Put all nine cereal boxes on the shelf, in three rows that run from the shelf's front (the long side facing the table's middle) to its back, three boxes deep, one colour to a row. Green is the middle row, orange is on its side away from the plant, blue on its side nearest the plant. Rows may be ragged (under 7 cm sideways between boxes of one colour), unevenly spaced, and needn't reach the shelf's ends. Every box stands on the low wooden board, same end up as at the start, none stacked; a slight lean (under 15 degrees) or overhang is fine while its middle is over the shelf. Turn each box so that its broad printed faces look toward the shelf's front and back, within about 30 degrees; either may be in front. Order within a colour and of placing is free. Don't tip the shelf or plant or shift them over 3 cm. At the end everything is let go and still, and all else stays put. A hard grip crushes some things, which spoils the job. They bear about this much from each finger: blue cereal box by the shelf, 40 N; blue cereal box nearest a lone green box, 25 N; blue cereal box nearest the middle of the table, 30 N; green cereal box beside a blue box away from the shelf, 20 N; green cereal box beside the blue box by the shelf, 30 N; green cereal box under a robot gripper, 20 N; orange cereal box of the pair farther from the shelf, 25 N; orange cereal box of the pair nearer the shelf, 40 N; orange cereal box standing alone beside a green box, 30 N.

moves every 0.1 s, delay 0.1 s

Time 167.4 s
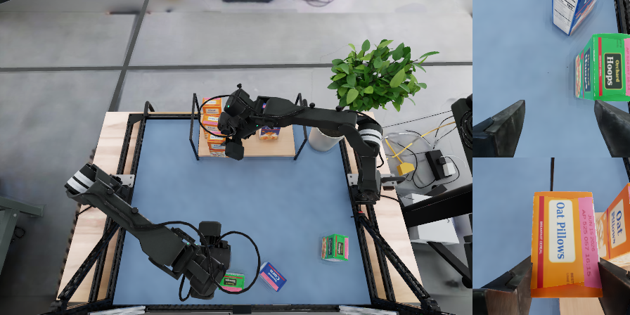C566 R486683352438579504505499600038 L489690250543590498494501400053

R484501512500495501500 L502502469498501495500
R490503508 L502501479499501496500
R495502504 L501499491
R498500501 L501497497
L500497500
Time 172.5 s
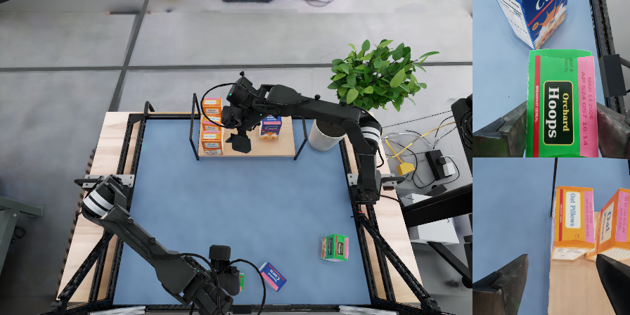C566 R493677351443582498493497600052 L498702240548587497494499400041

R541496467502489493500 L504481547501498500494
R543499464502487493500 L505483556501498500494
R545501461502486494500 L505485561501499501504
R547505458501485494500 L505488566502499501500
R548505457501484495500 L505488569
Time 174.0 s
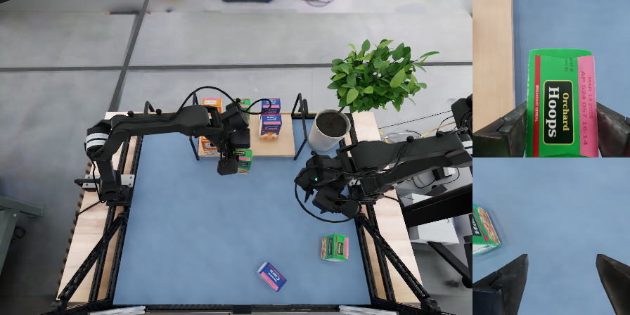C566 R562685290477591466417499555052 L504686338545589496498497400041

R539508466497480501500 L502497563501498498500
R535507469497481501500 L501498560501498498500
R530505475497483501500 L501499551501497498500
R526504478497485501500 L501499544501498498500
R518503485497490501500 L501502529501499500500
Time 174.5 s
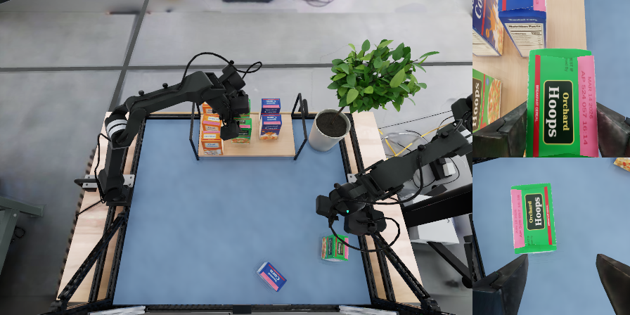C566 R580689275489589456403500525052 L504686368548588498502497400041

R512501490498493500500 L500504520
R505500496 L500503508
R502499498 L500501502
hold
hold
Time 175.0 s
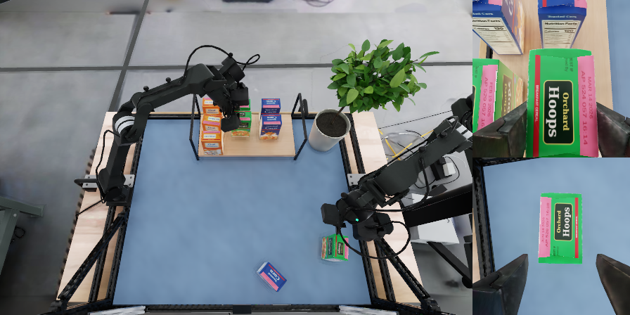C566 R585690271493588454401500516052 L504687375548588499503497400041

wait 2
R498509493499502500514 L500505501500499499500
R496519486500503500514 L500511502
R496526483500503500508 L500515501
R496528484 L500515500
R497522488 L500512500
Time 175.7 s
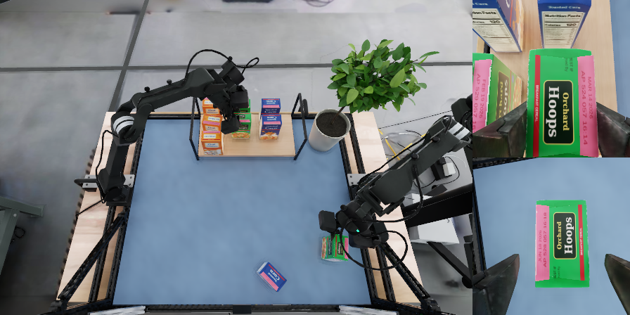C566 R584698266491588454402500519065 L504692375548588499503497400041

R498515492 L500509501
R499507496 L500506501
R499503499 L500504501
L500504500
L500504500
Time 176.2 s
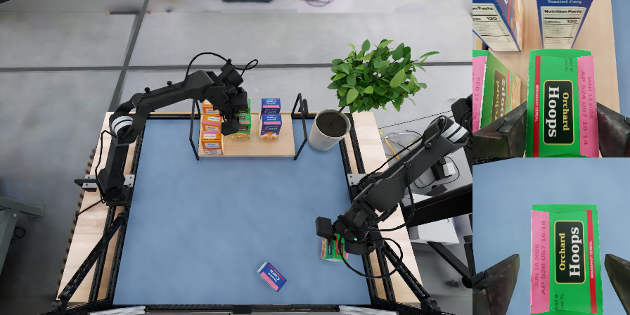C566 R583703264491588454402500519065 L504693375550587499503497400041

L500505500
L499505500
L500505500
L499504500
L499503500
L499504500
L500503501
L500503500
L499503500
L499504500
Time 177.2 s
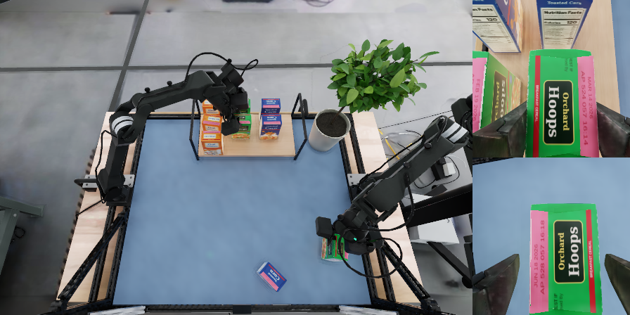C566 R583703264491588454402500519065 L504693375550587499503498400041

L499504499
L499503500
R501500499500500500494 L499504500500499501514
R501501499500500500494 L499503501500499501512
R500502500500500500488 L497497500500500501508
R500501501500500500488 L496486500
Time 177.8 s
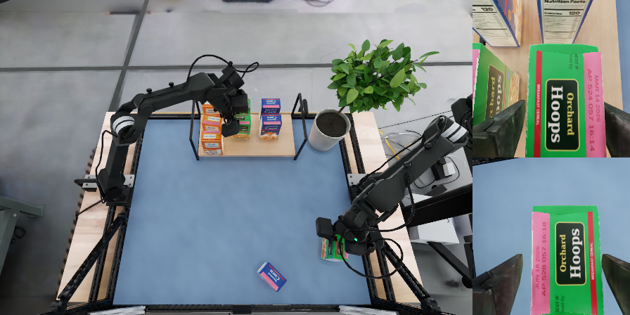C566 R583703263491588454402500519058 L504695375548588499504497400052

R500501501500500500488 L491473500
R500500500500500500488 L487462500
R500499501500500500488 L488465489499500501500
R500496500500500500488 L491472478498501501500
R492489508500505500488 L495482463496502503500
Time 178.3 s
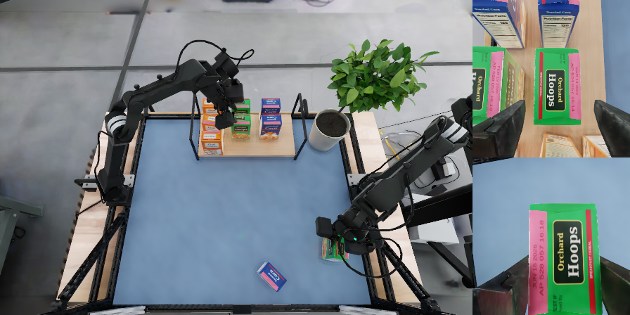C566 R583703264491588454402500519042 L499681372547588499503497400052

R484484516499511500488 L497486456495502503500
R475481527499517500494 L500492447495503504500
R471480534500520501494 L502496443495504504500
R465481542501524500494 L505500437495506503500
R463483547501525500504 L506503434496506503500
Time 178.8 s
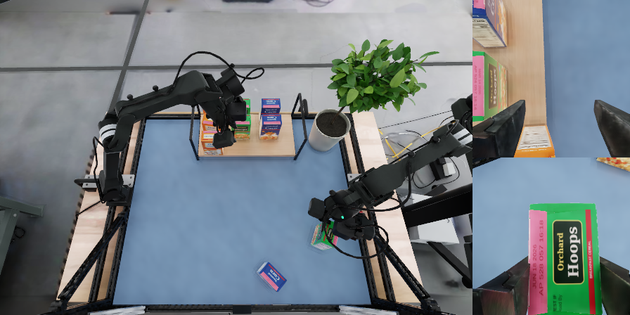C566 R572695275479588457410500543041 L499677347541591489498489401052

R460485552501526500500 L508505431496507502500
R459487555501526500500 L509505429497508501500
R458488557500526499500 L511507430498509499500
R458489558499526499500 L512508430498509497500
R457490559499524499500 L514508430498511495500
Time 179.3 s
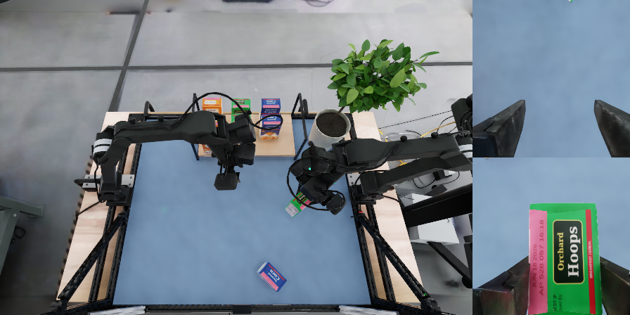C566 R551688302464589471438500579041 L504680312536591479484484403052

R457491559499522500500 L516508431499511494500
R457492558500520500500 L518509432499513493500
R457492556500519500500 L519509433499514491500
R457494553500518501500 L519507436499515489500
R457494552501517501500 L520506438499515487500
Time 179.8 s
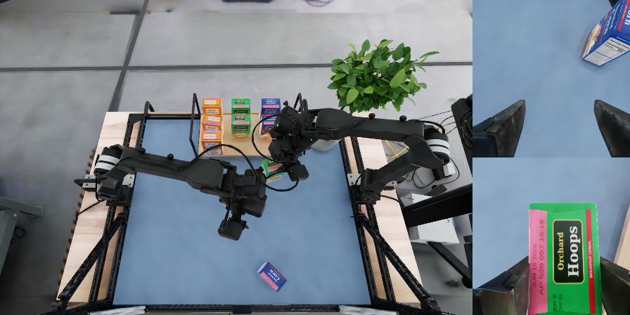C566 R529684330456589486470501596041 L513686278541586469462485409052

R461496547501515501500 L520505443499515487500
R463496544501513502500 L519503448499515487500
R469499537500511502500 L517502457499513488500
R472500532500509501500 L514502463499511489500
R481502522500507500500 L510500475499507492500
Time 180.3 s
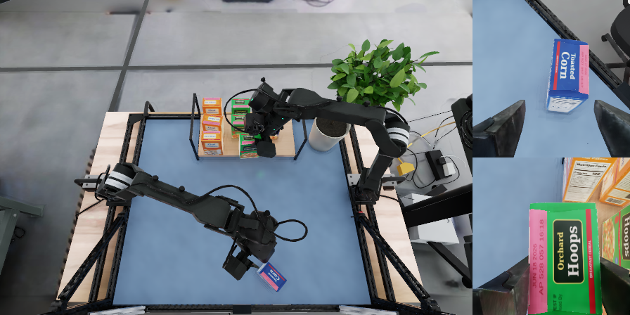C566 R510683351452588497493499600041 L522690252548576456438494422052

R487503514500504500500 L507500483500505494500
R495502506 L503499492500503497500
R498500502 L501498497
L500498500
L501498500
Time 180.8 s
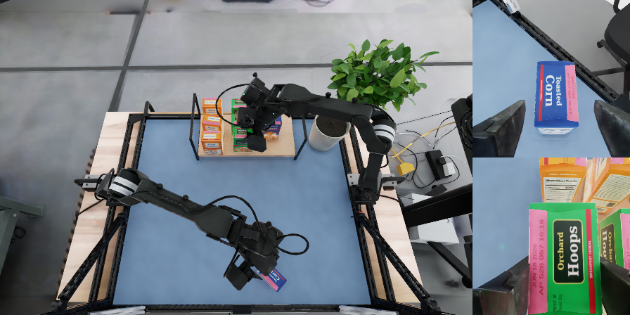C566 R506684356452588500499499600041 L524690246550572452432498426052

hold
hold
L500498500
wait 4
R500507501 L505508495500500500514
R500514501 L511516490500500500514
R500519501 L514524487500500500509
R500519501 L513527488
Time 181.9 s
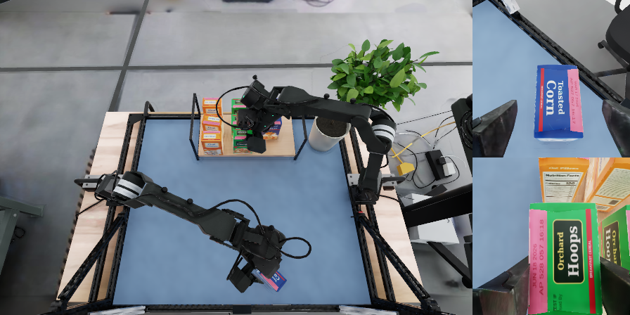C566 R506688356452588500499499600041 L527694244550572452432498426066

R500515500 L510521492
R500511500 L507515494
R500505500 L503507497
R500503500 L501503499
R500503499
